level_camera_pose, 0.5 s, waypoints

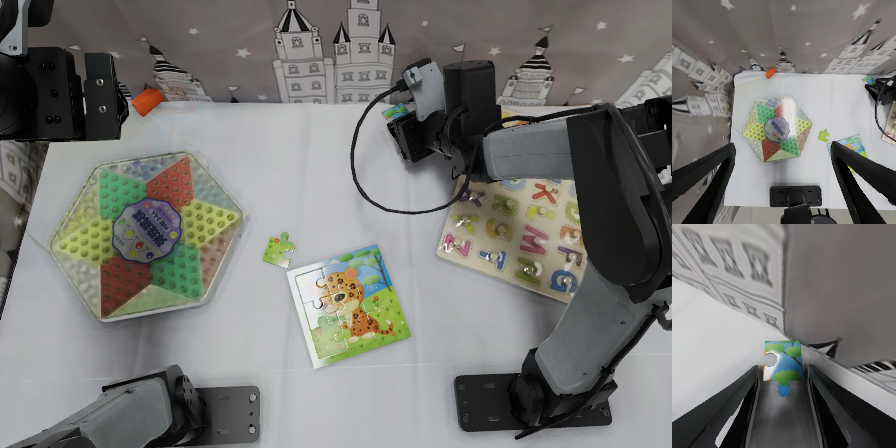R 124 670 434, -36 70 62, 86 1 50, 51. L -244 370 251, -2 88 47, 100 0 5, 98. Camera 684, 1 94 35, 100 -1 0
R531668358464570562586501550051 L439593313498588547600500505098

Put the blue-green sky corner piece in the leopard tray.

R531666359464569563587500550035
